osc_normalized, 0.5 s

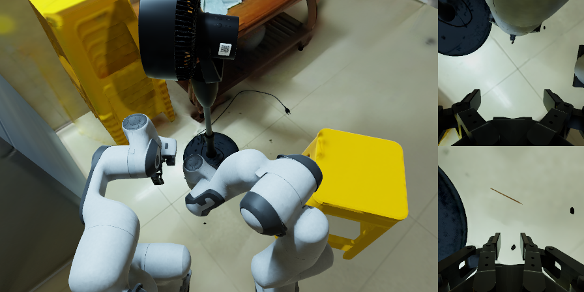R 320 94 72, 1 0 -100, -99 15 -1, 28. L 325 223 309, -1 -3 -100, -100 -4 1, 85. Camera -106 -16 1243, 50 2 -86, 0 -100 -2

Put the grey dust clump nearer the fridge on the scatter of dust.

[-0.002, 0.121, -0.054, 0.006, 0.003, -0.022, 0.35, 0.000, 0.000, 0.000, 0.000, 0.000, 0.000, -1.00]
